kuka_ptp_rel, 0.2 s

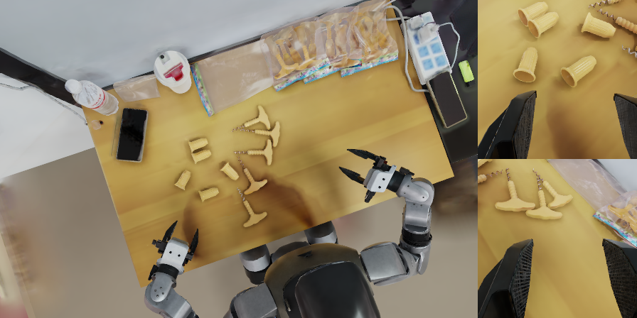R joints 16 -33 -42 -44 16 24 69, 210 -188 176, 68 61 -41, 73 -57 37, 45. L joints 29 45 54 -37 -25 41 -72, 180 249 148, 62 -49 -61, -65 -75 -6, 51. Camera 271 85 978, 4 -2 -100, -33 -94 1

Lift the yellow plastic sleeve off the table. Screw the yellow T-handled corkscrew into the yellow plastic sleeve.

R: PTP_REL {A1 -0.48, A2 -2.08, A3 3.32, A4 -1.07, A5 -1.83, A6 -1.43, A7 -1.22}
R: GRIP(44.4)
L: PTP_REL {A1 -0.65, A2 0.55, A3 -1.96, A4 0.82, A5 0.89, A6 -1.85, A7 -0.11}
L: GRIP(50.1)
